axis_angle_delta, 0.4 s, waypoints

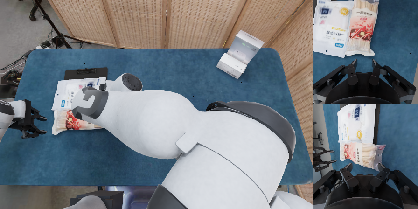R 387 242 75, -8 52 -85, 13 -84 -53, 85. L 345 496 63, 7 -25 -97, -97 -25 0, 50. Camera 146 -12 837, 38 1 -93, 3 -100 0

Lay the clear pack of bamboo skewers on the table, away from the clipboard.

right position: 0.9 1.3 -3.0; rotation: -0.43 -0.61 -0.67 0.5; gripper: 8.5
left position: 0.6 0.6 -3.2; rotation: 0.23 0.45 -0.86 0.6; gripper: 5.0
